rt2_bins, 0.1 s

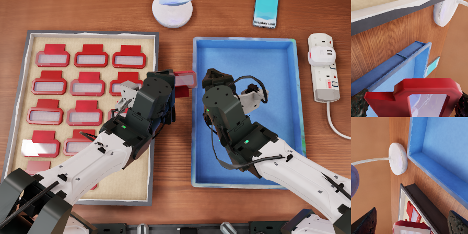R 351 -62 145, 84 15 -53, -52 -8 -85, 64. L 355 39 120, 73 -31 -61, 63 -1 77, 71. Camera 35 22 888, 30 0 -95, -1 -100 -1

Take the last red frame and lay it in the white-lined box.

0 127 128 129 129 127 137 77 129 129 129 128 143 126 102
